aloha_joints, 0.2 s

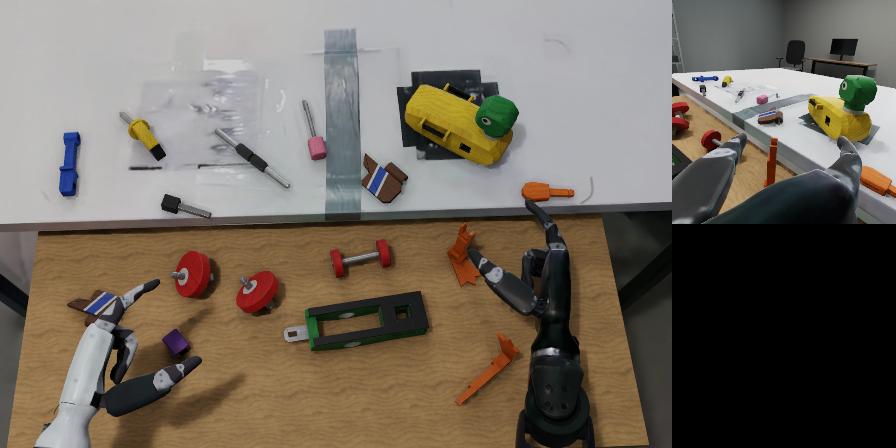R joints -12 -4 -5 7 -6 7 -3, 511 -208 61, 68 73 -8, 73 -68 7, 88, tips 1 83 174, 2 185 182, -13 98 116, -31 103 119, -51 105 116. L joints 11 18 2 -36 10 19 -7, 352 171 124, 51 -86 1, 83 49 26, 83, tips 34 71 179, 34 168 183, 37 94 119, 53 96 115, 70 102 111. Camera 126 -17 905, 42 2 -91, 4 -100 0
[0.185, 0.315, 0.037, -0.624, 0.169, 0.328, -0.123, 0.98, 0.034, 0.071, 0.179, 0.034, 0.168, 0.183, 0.037, 0.094, 0.119, 0.053, 0.096, 0.115, 0.070, 0.102, 0.111, -0.204, -0.068, -0.083, 0.120, -0.101, 0.129, -0.053, 1.00, 0.001, 0.083, 0.174, 0.002, 0.185, 0.182, -0.013, 0.098, 0.116, -0.031, 0.103, 0.119, -0.051, 0.105, 0.116]

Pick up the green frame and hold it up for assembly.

[0.130, 0.314, -0.042, -0.632, 0.263, 0.402, -0.145, 0.94, 0.034, 0.071, 0.179, 0.034, 0.168, 0.183, 0.037, 0.094, 0.119, 0.053, 0.096, 0.115, 0.070, 0.102, 0.111, -0.204, -0.064, -0.081, 0.114, -0.104, 0.134, -0.055, 1.00, 0.001, 0.083, 0.174, 0.002, 0.185, 0.182, -0.013, 0.098, 0.116, -0.031, 0.103, 0.119, -0.051, 0.105, 0.116]
